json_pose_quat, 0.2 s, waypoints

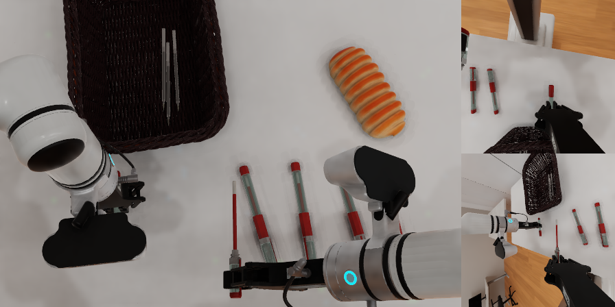R 213 1 138, -1 71 -70, 2 -70 -71, 13. L 314 162 46, -1 0 -100, -13 99 0, 12. Camera 150 -2 848, 28 2 -96, 2 -100 -1
{"right": {"position": [0.213, 0.001, 0.138], "rotation": [0.385, -0.923, -0.009, 0.001], "gripper": 0.013}, "left": {"position": [0.314, 0.162, 0.046], "rotation": [0.005, 0.067, -0.998, 0.001], "gripper": 0.012}}

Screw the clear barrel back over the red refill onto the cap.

{"right": {"position": [0.213, 0.000, 0.138], "rotation": [0.384, -0.923, -0.009, 0.000], "gripper": 0.000}, "left": {"position": [0.305, 0.154, 0.104], "rotation": [0.003, 0.058, -0.998, 0.011], "gripper": 0.000}}
